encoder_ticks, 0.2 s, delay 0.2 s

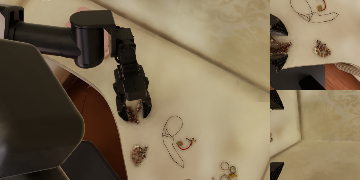R joints 72 -7 -8 -148 -8 -3 6, 267 -235 195, 95 13 -28, 14 -99 2, 105. L joints -17 37 -45 -113 -26 20 -82, 290 57 19, -22 -43 -87, -89 46 0, 42. Camera 102 -175 954, 23 29 -93, 78 -63 0
2865,1966,1957,363,1958,2015,2112,105,1856,2474,1540,765,1753,2278,1115,42

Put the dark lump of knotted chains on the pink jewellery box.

2865,1966,1957,363,1958,2015,2112,105,1922,2539,1656,644,1800,2408,1123,22
